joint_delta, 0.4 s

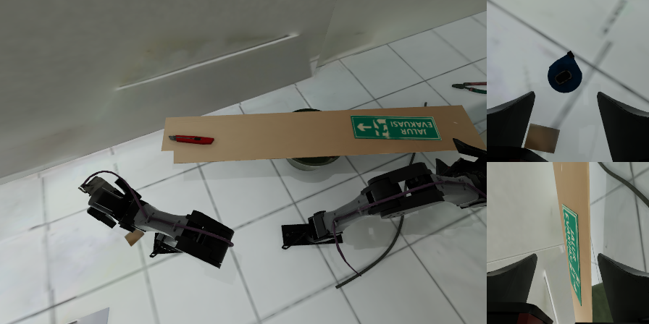R joints -85 108 82 -10 -57 57, 195 -669 221, 87 -38 -33, -31 11 -95, 86. L joints 66 46 20 -11 9 8, 127 454 85, 47 65 -59, 80 -60 -2, 86. Camera -173 11 945, 46 -1 -89, -6 -100 -2

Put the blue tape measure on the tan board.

R500500500500500500501 L533510493513537514501
